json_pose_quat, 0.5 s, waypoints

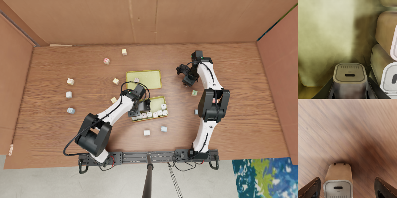R 452 -266 38, 6 7 -100, 80 -60 0, 60. L 269 81 28, -2 2 -100, -99 -12 1, 29. Camera 65 1 932, 29 -1 -96, -4 -100 0
{"right": {"position": [0.452, -0.266, 0.038], "rotation": [0.020, -0.894, -0.446, -0.044], "gripper": 0.060}, "left": {"position": [0.269, 0.081, 0.028], "rotation": [0.000, -0.749, 0.662, 0.012], "gripper": 0.029}}

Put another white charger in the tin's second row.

{"right": {"position": [0.444, -0.266, 0.033], "rotation": [0.024, -0.897, -0.439, -0.031], "gripper": 0.021}, "left": {"position": [0.263, 0.084, 0.029], "rotation": [0.000, -0.753, 0.658, 0.011], "gripper": 0.044}}
